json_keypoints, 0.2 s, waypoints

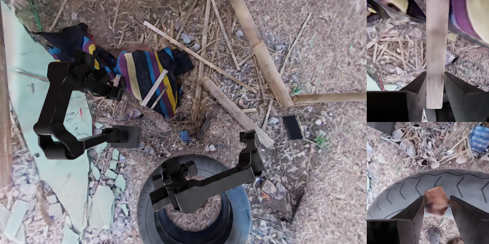R -146 53 243, 2 25 -97, 30 -92 -24, 27. L 222 379 213, -5 1 -100, -23 -97 0, 18. Camera 53 4 834, 5 0 -100, 0 -100 0
{"right": {"points": [-147.6, 22.4, 358.6, -152.8, 74.9, 248.2, -138.6, 31.2, 236.9]}, "left": {"points": [228.0, 378.4, 332.4, 218.1, 360.9, 212.6, 226.8, 397.8, 212.4]}}

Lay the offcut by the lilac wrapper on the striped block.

{"right": {"points": [-250.3, -29.0, 330.6, -252.4, -2.0, 213.2, -251.3, -21.7, 210.4]}, "left": {"points": [268.8, 260.3, 314.8, 255.7, 257.1, 195.2, 266.1, 274.2, 195.2]}}
